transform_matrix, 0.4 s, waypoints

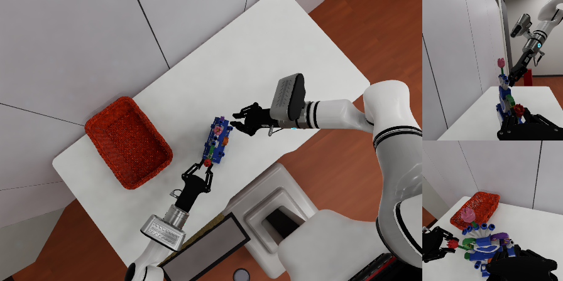R 428 -45 244, 51 51 -70, 54 -82 -20, 18. L 380 101 230, 38 -92 -11, -92 -38 -9, 19. Camera 381 80 825, 8 -6 -100, -61 -79 0
right matrix: 0.671 0.539 0.509 0.428 0.273 -0.818 0.506 -0.045 0.690 -0.200 -0.696 0.244; gripper: 0.018
left matrix: -0.044 -0.922 0.384 0.380 -0.136 -0.375 -0.917 0.101 0.990 -0.093 -0.109 0.230; gripper: 0.019

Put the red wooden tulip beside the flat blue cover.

right matrix: 0.671 0.539 0.510 0.428 0.273 -0.818 0.506 -0.045 0.690 -0.200 -0.696 0.244; gripper: 0.017
left matrix: -0.048 -0.923 0.381 0.381 -0.137 -0.372 -0.918 0.100 0.989 -0.097 -0.108 0.228; gripper: 0.008
